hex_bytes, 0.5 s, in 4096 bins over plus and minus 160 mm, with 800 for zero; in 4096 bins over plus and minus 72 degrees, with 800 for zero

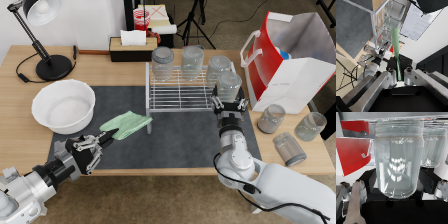R 224 624 560, 8 0 100, -100 0 8, 75. L -104 531 319, 67 15 73, -25 -88 41, 6. Camera 857, 3 81 58, 100 -4 0

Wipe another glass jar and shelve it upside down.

8007FD7FC800800800A88800800800800800800FFF
